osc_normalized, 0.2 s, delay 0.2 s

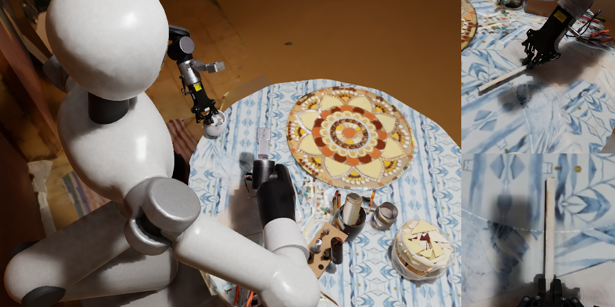R 368 -53 23, 27 39 -88, 82 -58 0, 8. L 317 183 94, -4 -77 -64, -93 -21 31, 5. Camera -46 -569 1208, 27 46 -85, 86 -51 0

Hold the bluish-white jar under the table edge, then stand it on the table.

[0.001, -0.003, 0.001, 0.000, 0.000, 0.000, 1.00, 0.036, -0.074, -0.030, -0.067, -0.046, -0.020, 1.00]
